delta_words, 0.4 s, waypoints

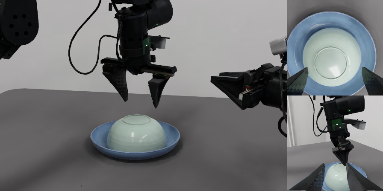R 134 155 629, -79 -4 61, 61 2 80, 30. L -7 235 772, 10 98 18, 84 1 -54, 73. Camera 344, 0 28 96, 100 0 0

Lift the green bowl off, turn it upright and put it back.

R right 1 down 1 near 2 tipaway 0 close 1 L left 6 down 43 away 5 tipnear 3 ccw 1 tipleft 1 close 1
